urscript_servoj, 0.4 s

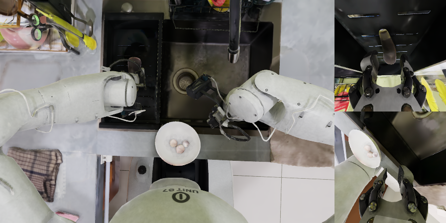R joints 18 -45 -19 -115 27 21 68, 279 -94 315, -23 26 -94, 63 -69 -34, 30. L joints -20 -59 49 -105 121 -41 2, 427 186 196, 32 1 -95, 2 100 2, 56. Camera 295 7 1075, 0 6 -100, 3 -100 -6
servoj([0.3100, -0.7815, -0.3376, -2.0138, 0.4683, 0.3707, 1.1851]) # right
rq_move(192) # right
servoj([-0.3504, -1.0313, 0.8495, -1.8247, 2.1186, -0.7213, 0.0331]) # left
rq_move(137) # left

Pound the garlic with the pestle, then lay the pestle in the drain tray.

rq_move(191) # right
servoj([-0.5818, -1.0022, 0.8820, -1.9400, 2.0536, -0.7362, 0.1178]) # left
rq_move(135) # left
